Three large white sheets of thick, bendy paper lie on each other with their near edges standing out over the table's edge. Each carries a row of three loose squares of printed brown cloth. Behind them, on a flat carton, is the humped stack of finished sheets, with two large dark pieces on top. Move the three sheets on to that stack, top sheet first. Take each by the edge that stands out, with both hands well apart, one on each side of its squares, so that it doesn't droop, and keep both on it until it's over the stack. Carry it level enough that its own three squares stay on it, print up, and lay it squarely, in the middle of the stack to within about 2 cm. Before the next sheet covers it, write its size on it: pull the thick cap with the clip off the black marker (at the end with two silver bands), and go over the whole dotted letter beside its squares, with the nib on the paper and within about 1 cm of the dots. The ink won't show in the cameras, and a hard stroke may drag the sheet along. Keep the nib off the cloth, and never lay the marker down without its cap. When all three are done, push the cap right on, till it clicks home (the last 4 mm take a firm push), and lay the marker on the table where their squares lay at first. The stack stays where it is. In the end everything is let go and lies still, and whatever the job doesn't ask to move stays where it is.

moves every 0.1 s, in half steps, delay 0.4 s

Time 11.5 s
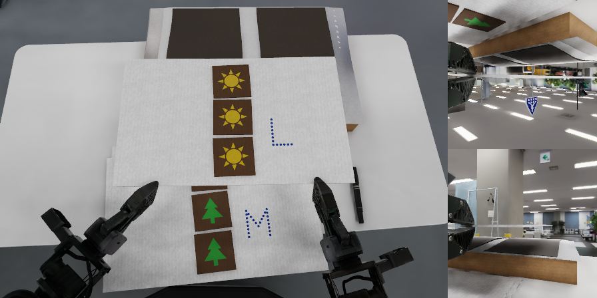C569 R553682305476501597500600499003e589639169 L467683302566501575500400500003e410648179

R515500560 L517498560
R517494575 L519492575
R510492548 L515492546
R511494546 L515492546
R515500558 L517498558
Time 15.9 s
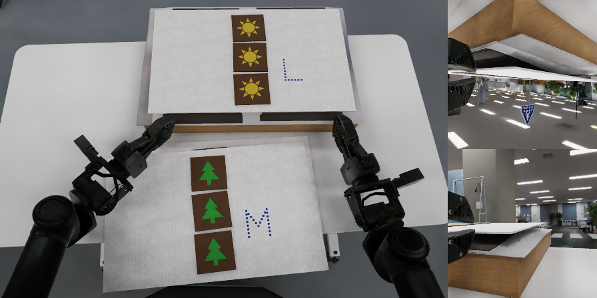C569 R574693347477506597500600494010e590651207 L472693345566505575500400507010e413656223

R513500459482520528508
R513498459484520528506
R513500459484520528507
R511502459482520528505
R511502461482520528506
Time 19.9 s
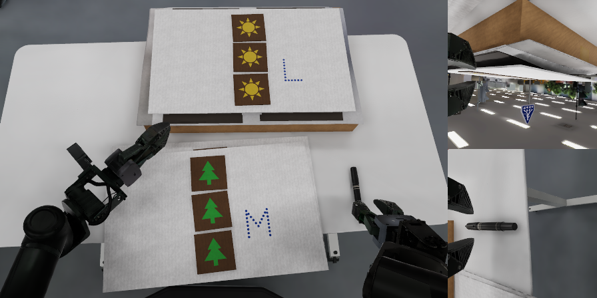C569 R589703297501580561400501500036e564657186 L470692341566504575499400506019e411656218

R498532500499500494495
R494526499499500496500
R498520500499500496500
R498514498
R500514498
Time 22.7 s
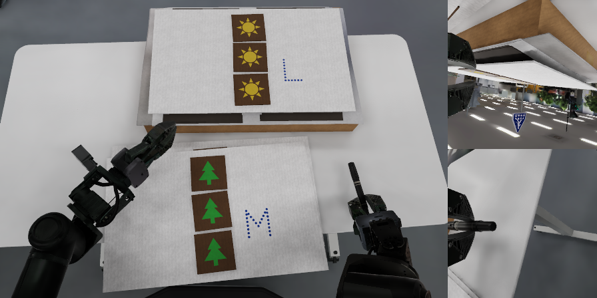C569 R587705299515575564407533483015e571653180 L475688340562512577498402517019e415658211

R465456524505472472490 L529484491487494494500e506500485
R465456524506472470490 L534488488486494496500
R460460527506472470490 L534486488486494496500
R456462529505474472490 L534484488484494496500e511502491
R454464531505472472490 L531484492484494496500e502500496
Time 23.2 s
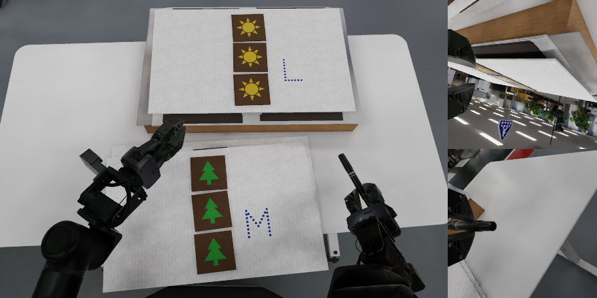C569 R582694303519569570425556465015e586648183 L481684338557520579492405530025e420659206

R450466532505472472490e525494557 L537484490486496496500
R452470532505472472490e514500554 L535484492487494494505
R448478532503474472490 L535482492487494494505
R451476534506474470490 L533486492486494496505e501502512
R449476536505472472490e499504540 L533486494486494496500e492500519
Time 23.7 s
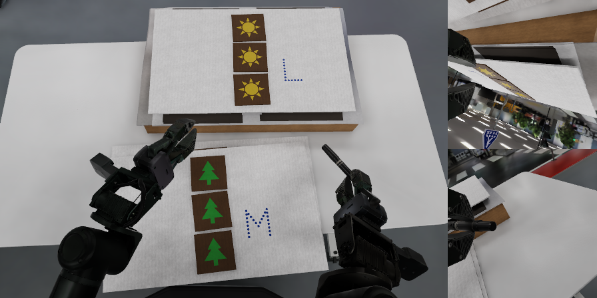C569 R573685308520561576452574453015e599643196 L487681336553530579488410542025e424660204

R449478534503472472490e491508523 L539486493486496496500
R454480531503476472490 L539482493487494494500
R452478532505476472490 L537484494487494494500e513504524
R451476534505474472490 L537484496487494494500e504502533
R452476532506474470490 L537486494488496497500
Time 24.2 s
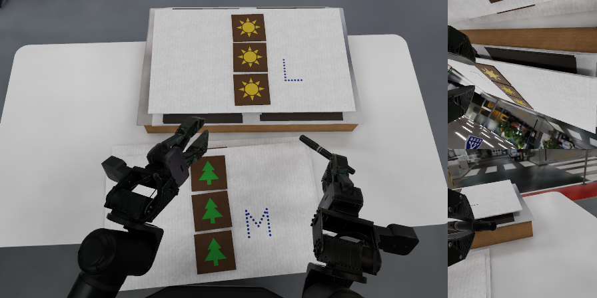C569 R562680316517554583484584448015e602643209 L494679335549539578482417553031e428661206

R456474533506474470490e501496524 L539484495488496497500
R454476533503474472490 L537486496486494496505e522500537
R458474533505476472490 L536484498486494496505e515498546
R458472533506476470490 L541484497486496496505
R456476531506476470490 L541486497486494496500
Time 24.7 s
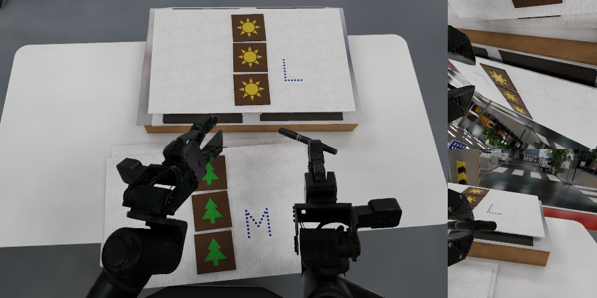C569 R551675323511547587518585451015e601643216 L502676334545547576476425561031e433662211

R458474531505476474490 L535490496486494496500e521494543
R467478526503480478490 L531492498490496497500e502492547
R473480521504484482490 L524492499494498499500
R484486512503492490490 L519498496
R485490510503492492490 L514496498496500498500e492494531
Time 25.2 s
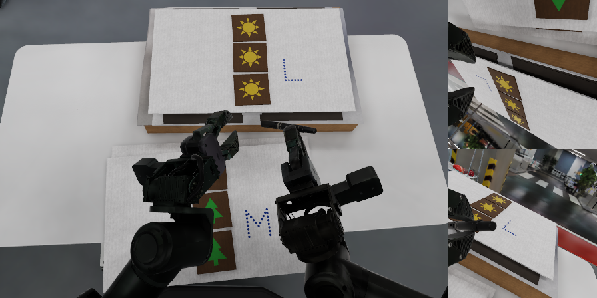C569 R540671330503543590549578461015e602641223 L509673334542556572469435569036e441662219

R482490512501490490490 L510498497494498497500e485492538
R484488512501492490490 L510492501
R487486510503494492490 L514494500496500500500
R483490508503492494490 L512500497e496490532
R483490508501492494490 L512496499496498500500e492488535
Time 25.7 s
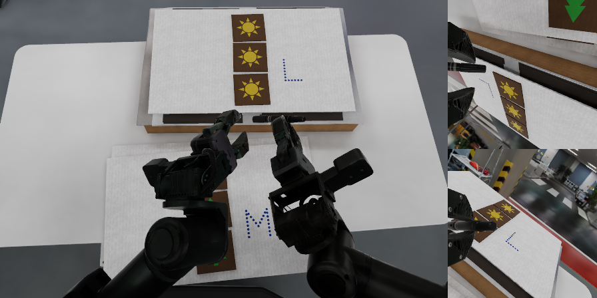C569 R534668334499541591563571469015e603639227 L513673333541559569465440572037e441660228

R485490508501492492490 L510496499
R491490507502496496490 L510496499
R496494503 L506502497e497496508
R496496501 L502502496
R496496501
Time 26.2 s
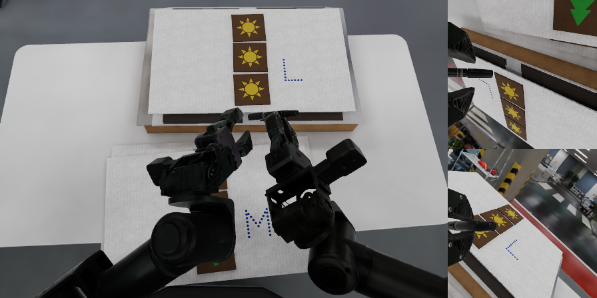C569 R531667336496541591569567473015e603638230 L515671334540561568464442573037e440658235

R496496501
R496496500
R496496500
hold
hold
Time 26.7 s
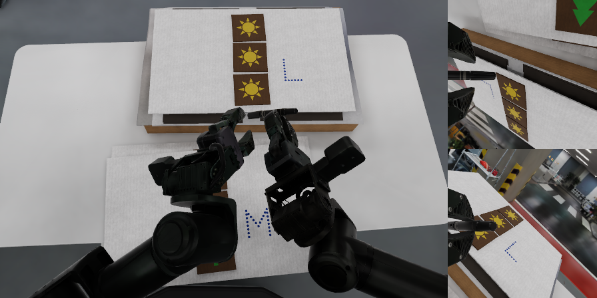C569 R531666336496540591570566474015e603637230 L516671333540561568464442573037e440658236

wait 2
L506510513
L511518526
L508522531498500500493
L507520529498500500493e497490526
L505516525500498500494e490488529
L501512522
L504510515
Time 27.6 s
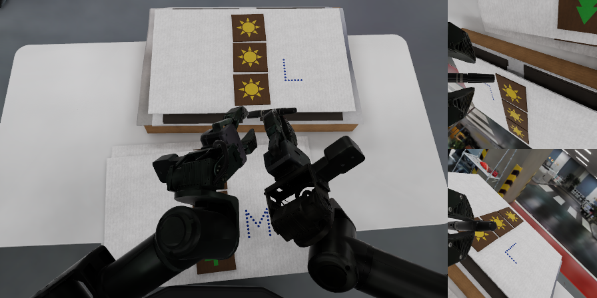C569 R531666336495540592570566474015e603637231 L518674336541562567465443574036e441657237

L504510513
L504508513e492490519
L504508513e487488523
L500506514
L503506508
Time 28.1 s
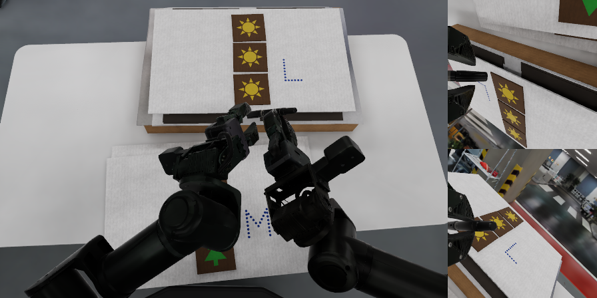C569 R531666336495540592570566474015e603637231 L520678341541562567464443574030e441656241

L501504504500500502470
L502500502500500500470e495496509
L500500502500500500479
L498498502502500500484
L498498502500500500484
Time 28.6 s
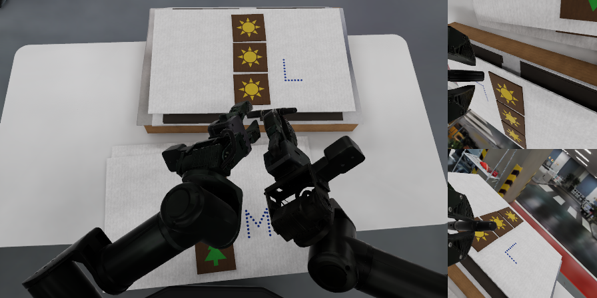C569 R531666336495540592570566474015e603637231 L521680343540562567464443574030e440654244

L500500500500500500484
hold
hold
hold
hold
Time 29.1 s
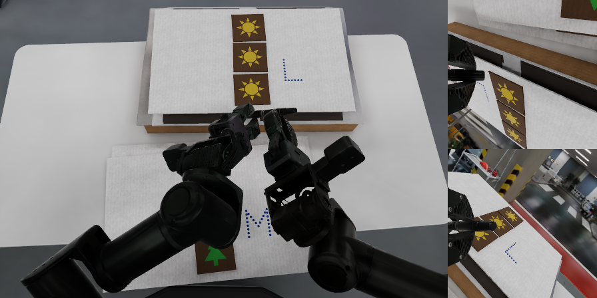C569 R531666336496540591570566474015e603637231 L521679343540562567464443574016e439654245

R500502500500500500514
R500502500500500500514
R500502500500500500512
R502502500498500500506
hold
hold
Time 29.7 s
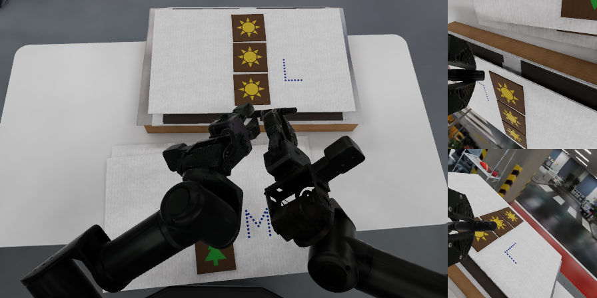C569 R530666336495540592570566475019e603637231 L521679343540562568464443574016e439654245

hold
hold
R498504504513494496500 L500500500491510505490
R495510507525490491500 L500500500485520508490
R495522507528490489500 L498498504483524510490
R493526507526490489500 L498498504483524510490
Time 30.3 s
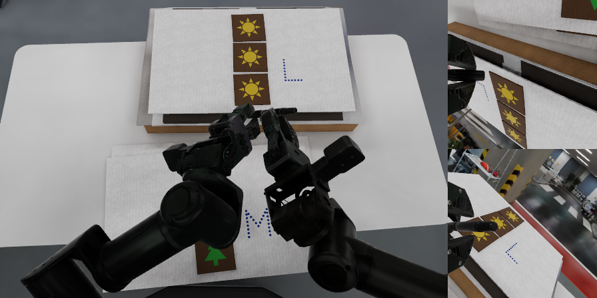C569 R530666336495540591570566474028e603638230 L521679343540562568464443574016e439653246

R496518503515494494500 L497494508491514507490e479468542
R498516502513494496500 L497494508493512505490e481468538
R493508507521490494500 L500500502489516507490
R495518505515492494500 L495496507491514507490
R495516505515494494500 L497498506489514507490
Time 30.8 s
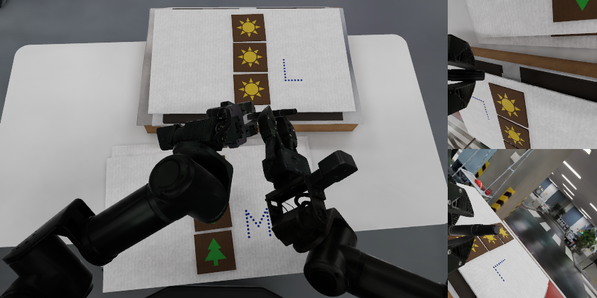C569 R529667339490521597576564495028e601640228 L521680342546573551481452586016e434647255

R493508509521492493500 L498500504485518508490
R495512505517494494500 L497498508489514507490
R498510502506498497500 L495496509498506504490
R498506500
hold
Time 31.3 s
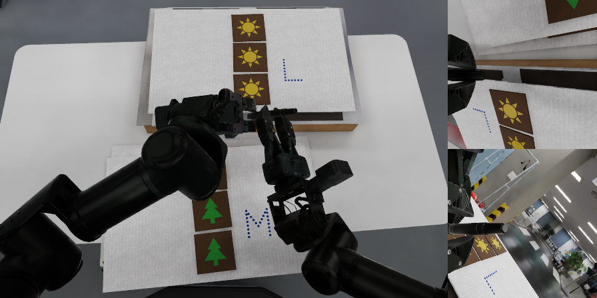C569 R527668341483504598579560511028e599642227 L522680342548580536496461592016e432640263

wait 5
R498500504500500498500
R497500508500502496500
R497500508500502496472
R498498504500500498472
R502498502500500500481
R500498500500500500486
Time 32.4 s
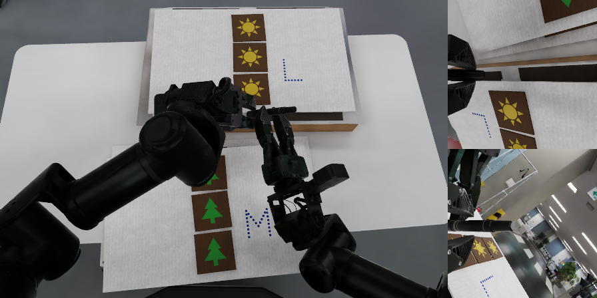C569 R527669342481500598581557515028e597644227 L521680343548582531501464593016e432637266

R500498500500500500486
R500498500500500500486
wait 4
R508488497
R515480494
R528462487
R536446482 L494504503
R544440485 L494504503
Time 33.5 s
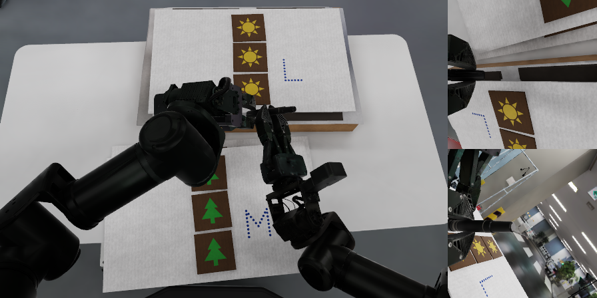C569 R527669342482501598582556515015e597643228 L521680343548582531501464593016e432637266

R548440490
R539456495500500498490 Le493490507
R525486527490500487490 L488500515505502505490e488484513
R517506558480502479490 L472496535511504511490
R513490558488502482490 L476498531509502509490
